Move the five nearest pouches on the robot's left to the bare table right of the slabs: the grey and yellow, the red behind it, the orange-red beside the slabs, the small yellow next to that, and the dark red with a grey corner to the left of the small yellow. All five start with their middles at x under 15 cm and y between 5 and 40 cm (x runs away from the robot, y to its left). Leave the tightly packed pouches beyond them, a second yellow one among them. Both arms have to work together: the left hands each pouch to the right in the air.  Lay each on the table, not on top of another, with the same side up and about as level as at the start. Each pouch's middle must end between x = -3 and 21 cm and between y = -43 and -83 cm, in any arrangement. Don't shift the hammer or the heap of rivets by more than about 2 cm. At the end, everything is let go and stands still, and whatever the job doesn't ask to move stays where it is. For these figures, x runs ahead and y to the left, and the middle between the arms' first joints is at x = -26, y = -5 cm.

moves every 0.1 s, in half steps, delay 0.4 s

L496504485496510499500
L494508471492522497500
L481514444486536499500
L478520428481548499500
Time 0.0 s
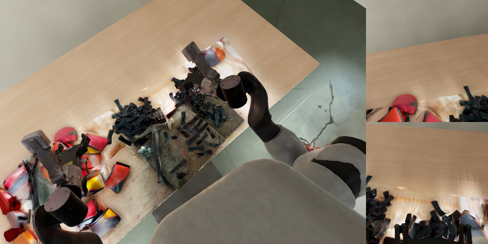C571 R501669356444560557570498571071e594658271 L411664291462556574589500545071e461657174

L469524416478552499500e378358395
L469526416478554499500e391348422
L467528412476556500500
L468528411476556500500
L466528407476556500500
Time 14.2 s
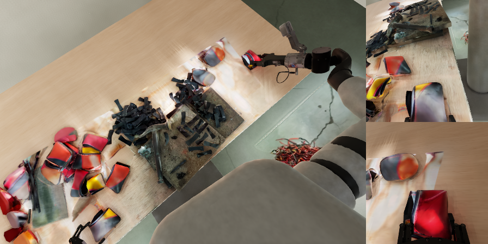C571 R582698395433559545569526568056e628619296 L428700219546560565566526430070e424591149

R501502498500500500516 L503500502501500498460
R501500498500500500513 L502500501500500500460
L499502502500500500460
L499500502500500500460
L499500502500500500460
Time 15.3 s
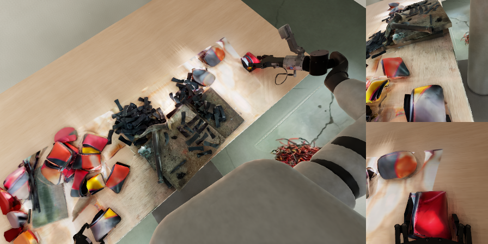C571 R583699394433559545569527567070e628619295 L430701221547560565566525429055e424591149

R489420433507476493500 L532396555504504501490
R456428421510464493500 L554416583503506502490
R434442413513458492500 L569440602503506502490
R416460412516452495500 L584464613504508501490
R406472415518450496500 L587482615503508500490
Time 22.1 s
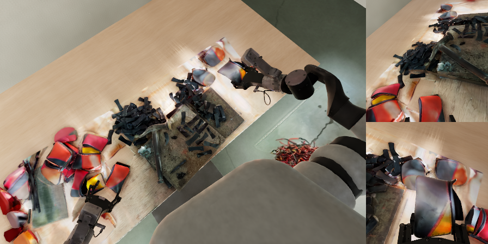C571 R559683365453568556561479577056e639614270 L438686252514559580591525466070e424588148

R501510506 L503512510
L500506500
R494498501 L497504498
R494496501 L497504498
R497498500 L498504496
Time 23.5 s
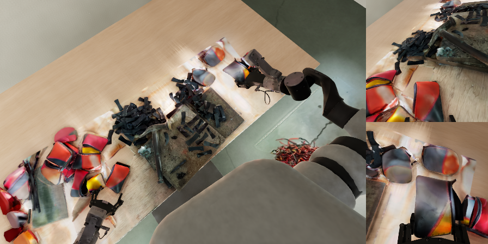C571 R563691369454568557562479575056e638617272 L437696252512560579591524467070e421594153

R500530500 L501516523
R502524501 L499514519
R502520501 L498512516
R502514501 L497510510
R501510498 L497508508
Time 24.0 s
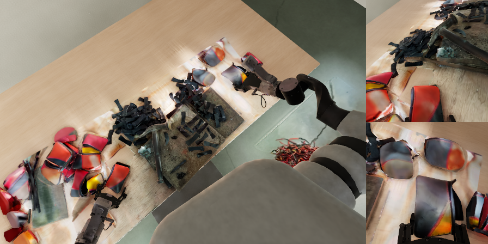C571 R562699369454568557562479575056e636620273 L439700258513560579591524467070e419599157

R503506500499500502515 L496504505500498500460
R503504500499500502515 L496502502499498502460
R503502500500502500513 L497502500499498502460
L497502500500500500460
L497502500498500499460
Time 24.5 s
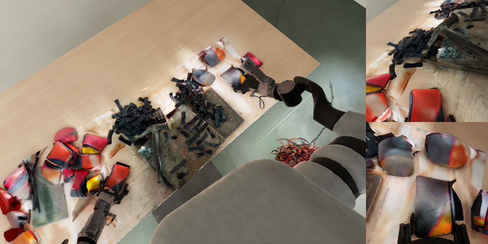C571 R562702369453568557562479575057e635621274 L439702261513559580591524467059e418602159

L497502500498500499460
hold
hold
R507488490 L503492502
R514478481 L510480507
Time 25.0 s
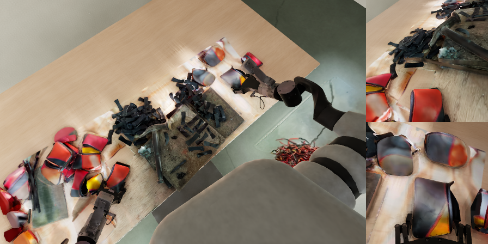C571 R563702369454568557563479575070e635621273 L439702261513560579592523467053e418602159

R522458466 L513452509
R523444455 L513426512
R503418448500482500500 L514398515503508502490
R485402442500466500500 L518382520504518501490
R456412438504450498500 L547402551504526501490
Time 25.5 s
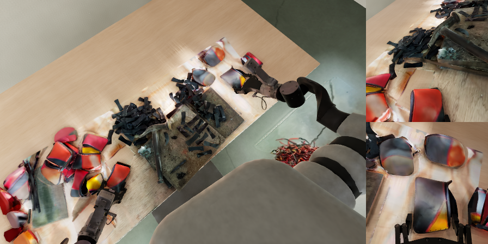C571 R565697366454567558563479575070e637618270 L441699261513561578592523467052e419599157

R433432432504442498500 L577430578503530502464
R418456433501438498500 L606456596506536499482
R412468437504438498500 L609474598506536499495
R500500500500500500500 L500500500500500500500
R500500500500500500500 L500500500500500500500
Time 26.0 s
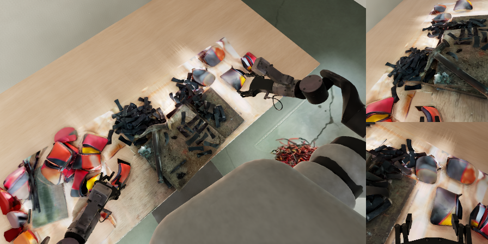C571 R556677350437567539535479591070e642607263 L450679269525562574585523452006e420594154

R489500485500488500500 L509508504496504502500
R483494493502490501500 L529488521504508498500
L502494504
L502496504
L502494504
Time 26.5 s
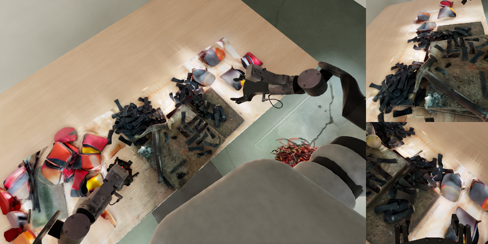C571 R548673343430567525514478597070e642605267 L461677278534562571578523442000e416600162

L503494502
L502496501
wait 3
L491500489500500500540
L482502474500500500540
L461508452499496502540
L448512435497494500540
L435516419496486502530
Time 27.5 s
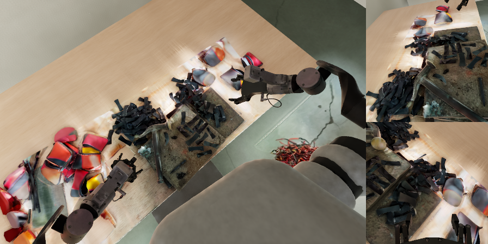C571 R548673344430567525513478597070e642605268 L461677278535561571578523442008e417600162

L426520412495480504517
L435528416493480503505
L442534426495482504500
L455536440496486502500
L464536451494490501500
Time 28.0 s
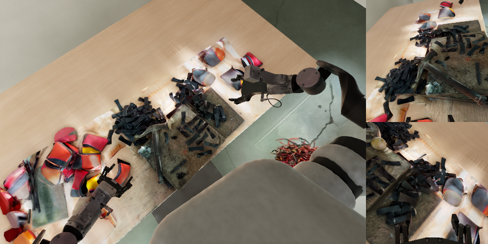C571 R548673344430567525513478597070e642605268 L448678263528562574582524448069e422592152

L476528465496494502500
L482522474499494502500
L490514483
L495508489
L499504494
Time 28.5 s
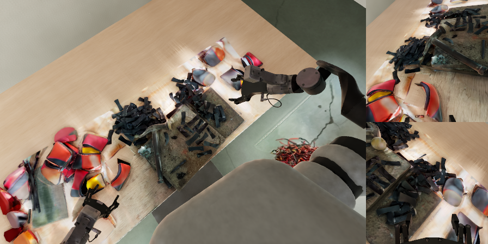C571 R548673344430567525513478597070e642605268 L437685250519564575587525457070e426585146

L498504496
L498504496
L500504497
L500502497
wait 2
L503504512497500500500
L506508526496498502500
L512506545496496502500
L513504551496496502500
L515504555497498500500
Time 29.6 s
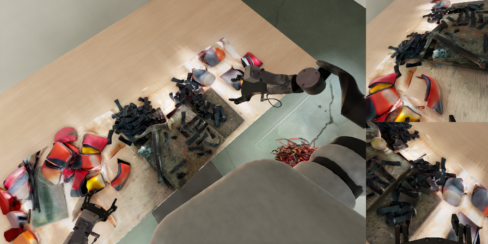C571 R548673344430567525513478597070e642605268 L435688248517565574587524458070e426586147

L513504554497496500500
L507502552
L503500547
L484498535
L474496526
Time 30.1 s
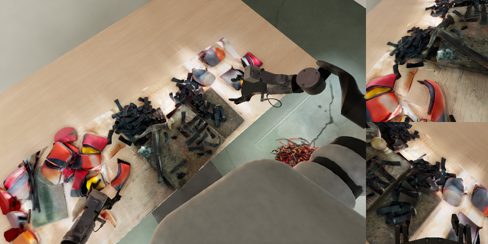C571 R548673344430567525513478597070e642605268 L437691259512570571589524461070e422592152

L472494519
L475492517
L479492515
L482494514
L488496496
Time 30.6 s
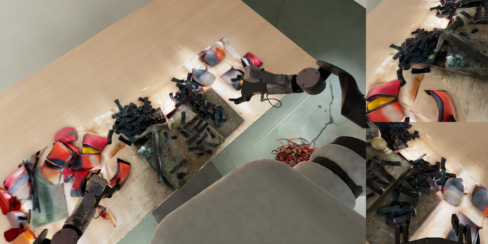C571 R548673344430567525513478597070e642605268 L434691266513569571589524461070e419596156

L494496478
L502502457
L515508445
L525508452
L534508463
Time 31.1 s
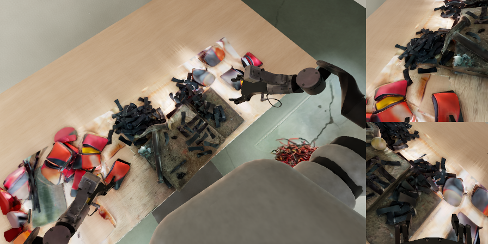C571 R548673344430567525513478597070e642605268 L430690266512569572589524461070e419595156

L531506478
L525504483
L513500492
L507500497
hold
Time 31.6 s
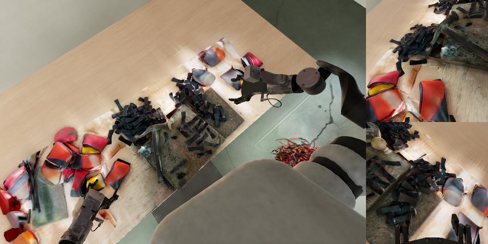C571 R548673344430567525513478597070e642605268 L436692255512569571589524461070e422591151

hold
L501510513499500502500
L501522523
L503528530
L505530531
L507528527
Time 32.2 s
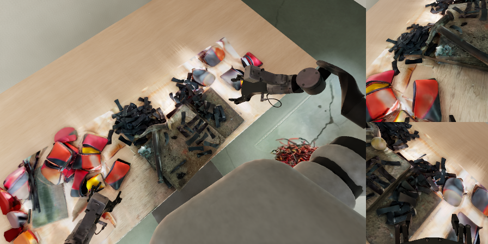C571 R548673344430567525513478597070e642605268 L437693255512570571589524461070e422592152

L507524525
L503520520
L504516515
L503512512
L503508510
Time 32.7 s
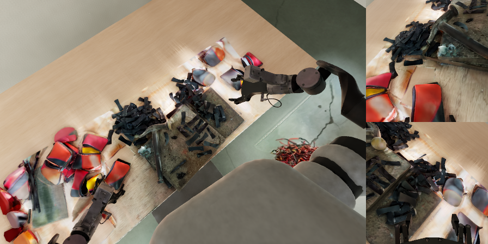C571 R548673344430567525513478597070e642605268 L438700262512569571589525461070e418599157

L501504506500498500460
L500502503500498500460
L503502502500500500460
L504502501498500499460
L504502501498500499460
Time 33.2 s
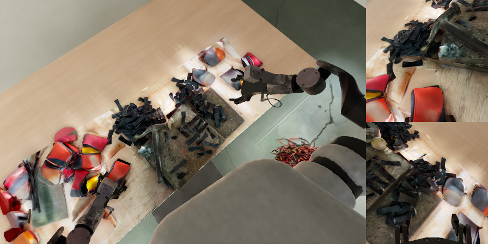C571 R548673344430567525513478597070e642605268 L438702264511569571589525461059e417602160

L503500500500500500460
hold
R494498495500496500500 L508490503
R487496491500494500500 L513480507
R479494485500488500500 L513454509
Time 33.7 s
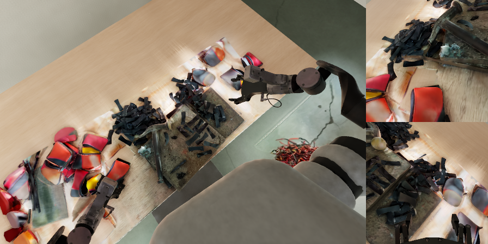C571 R548673344430567525513478597070e642605269 L438702265511569571589525462052e417601160

R471494479502484501500 L506430512
R462492475500478503500e495508521 L508400516502508501490
R458490470499474504500e493508530 L512384518502516501490
R454488472502468504500 L539402548505522504490
R450490466500464503500 L573430573505526504490
R449490465500462503500 L602458588506532499490
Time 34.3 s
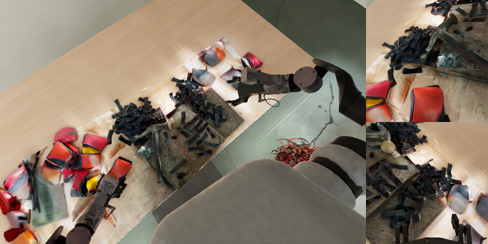C571 R542672339427566516502479598070e641604273 L443691265514571569588523458052e418599159

R450488466501462506500 L605476593506532499490
R452490468499464504500 L605486593503532500490
R455492470500466503500 L606486592503532500490e488576622
R459492471500472503500 L599486589504530501490e499570620
R463494473500476503500 L598490583503526500490
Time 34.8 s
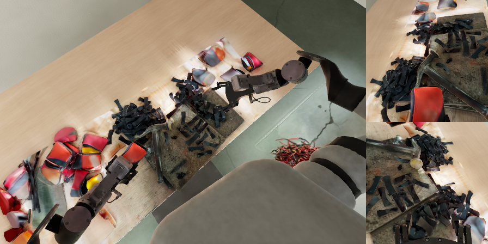C571 R529669330422562492472477593070e638601287 L461677281530571564576523439052e415603169

R469496478502480501500 L583492573503522500490
R472496480500484500500 L572490567503518500490
R476496485500490500500 L556494553502510501490
R481498486500494500500 L547494544502506501490
R487498488 L531496532
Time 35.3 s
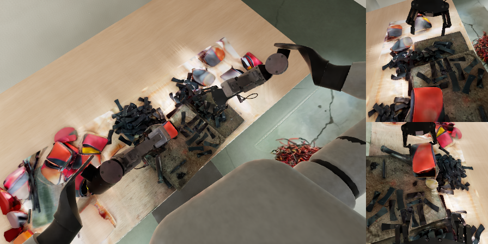C571 R519667323425560473450476583070e630594303 L487675301546570555558524422052e414617197

R491500489 L521496525
R495500494 L509496514e509512509
R499502494 L503496507e504510501
R501502496 L498496503
R500502497 L498496503
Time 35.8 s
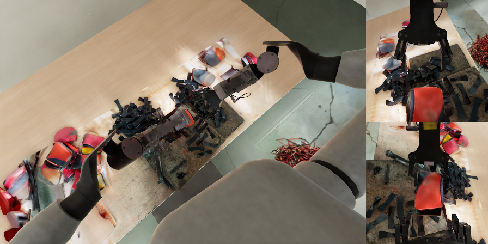C571 R514666320426560469446475581070e626589309 L498675310548570552553524419052e417621212

L498496503
L498498503
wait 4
R487512493
R474524488500502500500
R470532483500502500500
R470534481
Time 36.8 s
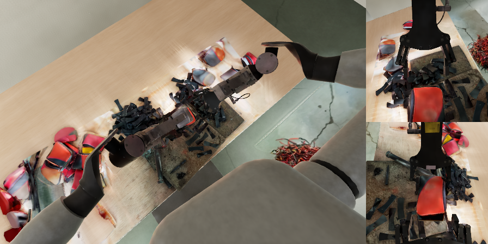C571 R514666320426560469446476581070e624588310 L498674311548570553553524419052e418622213

R472530480
R475526484
R477520491
R482516494
R488512496
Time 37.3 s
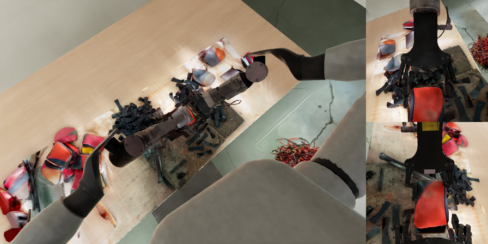C571 R506673316425560471448475582070e616585317 L498674311548570553553524419052e418622213

R490508497
R493504500499500502460
R496500502499500502460
R500500503500500500460
R499498504500502500460
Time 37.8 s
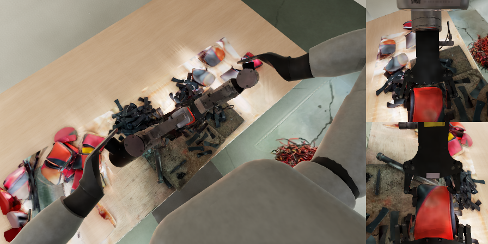C571 R502677314426560470448476582070e609584322 L498674311548570553553524419052e418622213

R499498504500502500460
R499498504500500500460
R499498504
hold
hold
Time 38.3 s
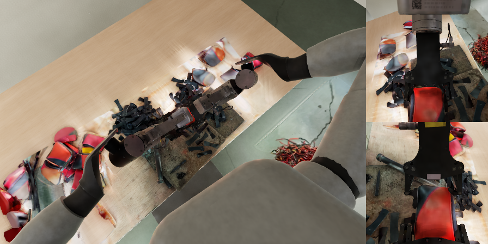C571 R502677314425559470448476582054e608584323 L498674311548570553553524419051e418622213

hold
L500500497500500500520
L500500497500500500520
L500500497500500500517
hold
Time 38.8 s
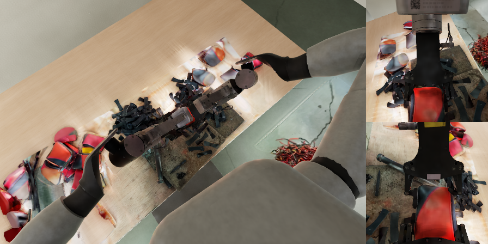C571 R502677314426559469448476582054e608584323 L498674311548570553553524419051e418622213

R511500505 L493490493
R522500514 L486480485
R545502533500508500490 L472470475
R562502544500516500490 L463462463
R580502563500530500490 L436470459504488498500
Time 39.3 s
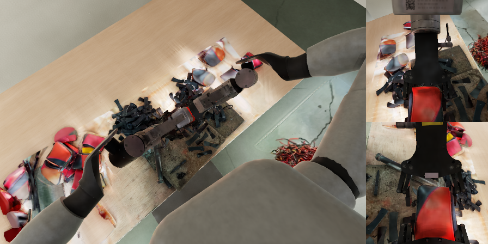C571 R502676315425559470448476582054e611584321 L498674310548570553553524419070e417621211

R595502573500538500490 L413480460508476496500
R604500578499546502490 L391504463509462494500
R605496583500552503490 L383516470511454491500
R607494587500556503490e557580353 L382526469511450488500
R610498584502556501490e533562373 L383526467511446488500
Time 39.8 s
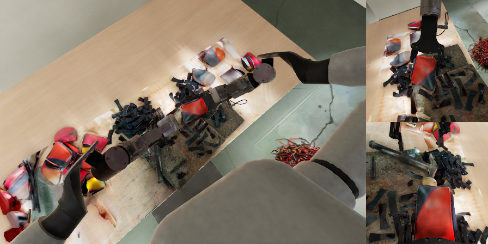C571 R519677328422560483463476590054e625591306 L485666302545568558560525424070e414617197

R610496584502558501490 L392528454511446488500e524480409
R612498584500558500490 L402528444511448488500e524474419
R615504580500558500490 L418530426509448487500
R615504580500558500490 L427530413511448488500
R616504579500558500490 L447532400511448488500
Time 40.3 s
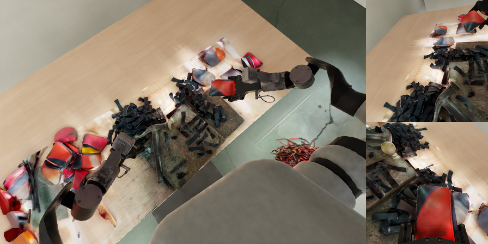C571 R547677350423559523509475596054e640607276 L455670295518555582589525463070e416611171

R615502580500556500490e490536466 L459536389509448487500
R612500581500554500490e487540481 L474542385509450484500
R611496582502552501490 L482550386508452486500
R604502578502546501490 L493558397507458487500
R598508573500542500490 L500562408507464490500
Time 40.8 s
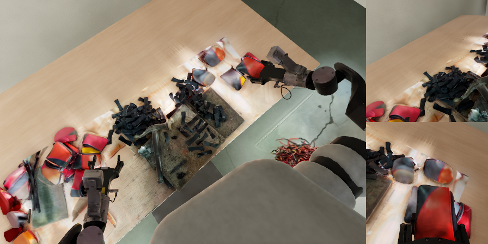C571 R577678371445560558557476579054e640612263 L436675274481543588598517514070e420605157

R582522561500534500490 L500560428506474492500
R566532552502526501490 L499560443503482492500
R545542537500514500490 L492550470500492497500
R532544528500506500490 L491546489
R519534518e489518519 L486528505
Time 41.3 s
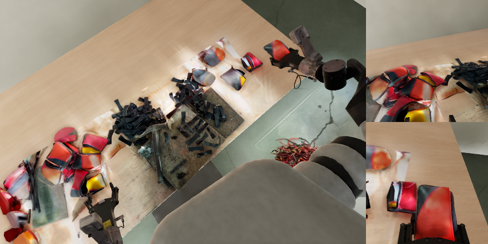C571 R603679390473560576583475549054e637620265 L432687250453538580587505549070e423608154

R515526511 L488514513
R505512506 L493502513e508510496
R502508501 L498500506e506506495
R496502499
hold
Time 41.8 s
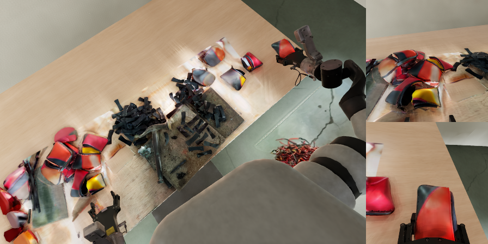C571 R612688397479559578587475543054e635624270 L429696247451540578585504552070e424613155

hold
R498516499 L493506510
R497530498 L484510518
R498540499 L478510526
R500540500 L479508529
R501536498 L483506527
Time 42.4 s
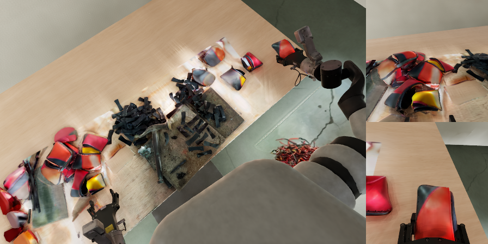C571 R612690397478559578587475543054e634625271 L429697248451539578586504552070e425615155

R501530498 L485506524
R500524500 L487506518
R500522500 L488504516
R501516498 L492504511
R501512498497500500490 L493502510
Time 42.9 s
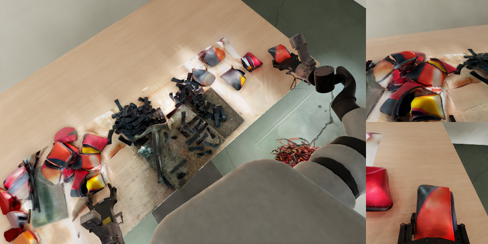C571 R612699397478559577587475543054e632628273 L425700254451539578586504552070e425617156

R501506498497500500518 L495500506503500500460
R500502500500500500518 L496498505503500500460
R500500500500500500515 L498498503500500500460
L499498502500500500460
L499498502500500500460
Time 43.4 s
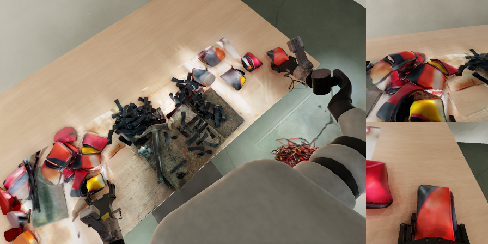C571 R612702397478560577587476543055e631629273 L423701256451539578586504552059e425619157

L499498502500500500460
R505490486 L504492501
R507480473 L510484500
R506462455 L513464499
R502448442 L514450498
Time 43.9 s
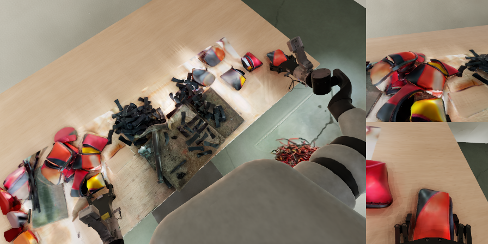C571 R612702397478560577587476544070e632628272 L423701256451539578586503552055e425618157

R481426434498486499500 L512428501500510500490
R462412430496472499500 L509412501502518501490
R436418429494460498500 L526412522500532503490
R418430426494456495500 L552420545500544503490
R401452426494450495500 L570446563502550504490
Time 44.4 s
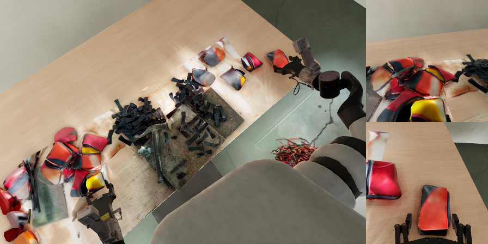C571 R610690386475560576585476547070e636622263 L426691257454539580587503549055e423612156

R392470427492446497500 L580472570502552504490
R388480429490444497500 L583486573502554501490
R386480430492442497500e504490532 L581488573503554502490
R384480431492440497500e500498544 L576490572502552504490
R380476433493440500500 L579490572502554504490
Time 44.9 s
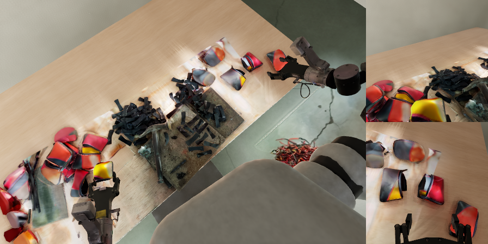C571 R587675368448565555558480579070e641610258 L442676268488539591599504511055e421600154

R380478433493440500500 L579488575503554502490
R383480430491440499500 L578488576503552502490e499584563
R381480429492442497500 L580488577503552502490e501588580
R381480429492442497500 L581488579504552501490
R387480431493446500500 L575488577503544502490
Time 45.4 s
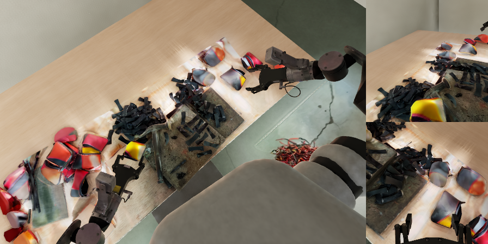C571 R558670349430569516509487599070e640605272 L465675285535539585592505460055e420612163

R395482437494452498500e446450612 L570490570503538502490
R414488445495462496500e441446598 L562492557502532501490
R422486454498468499500 L555494550502526501490
R438494460497476498500 L545496540502516501490
R450498466497480498500 L537498534500508500490
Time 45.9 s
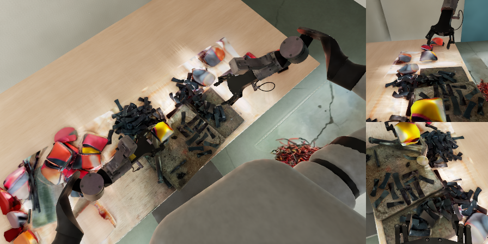C571 R529665331432570476462495592070e633596297 L486673302568539563566507425055e420629184

R465498477498488499500 L528502523
R477500484e476476520 L520500517e514516518
R489500492e489484509 L510502507
R496498495 L503500502
R498496499
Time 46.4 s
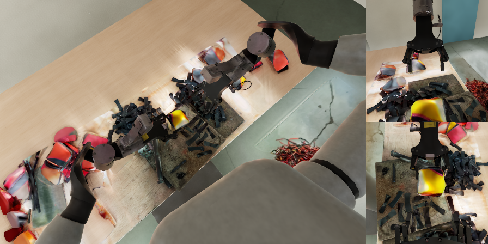C571 R514662323439569462444497583070e621586314 L497671312576538553555507417055e423634200

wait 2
R486508492502502501500
R474520488
R472530480500500500500
R474534478501502498500
R478532479
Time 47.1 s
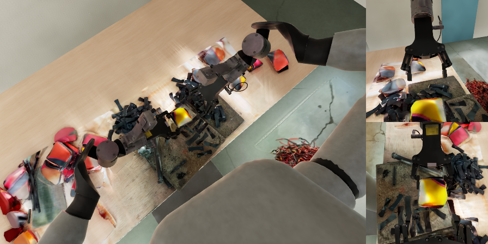C571 R511663322438570463445496584070e617583317 L498672313575539553555507417055e424636202

R481528479
R485522484
R487520488
R490514493
R494510495
